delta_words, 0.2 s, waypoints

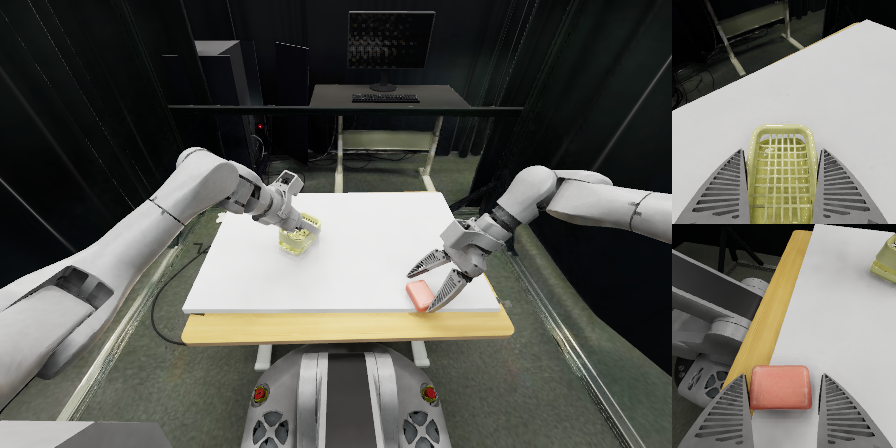R 214 574 400, -56 82 -15, -26 0 97, 95. L -100 542 614, 26 78 57, 85 10 -52, 97. Base. Camera 604, 0 66 75, 100 0 0

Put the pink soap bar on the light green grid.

R left 1 up 1 tipaway 0 close 8 L right 3 down 7 away 3 ccw 1 close 5 B500500500
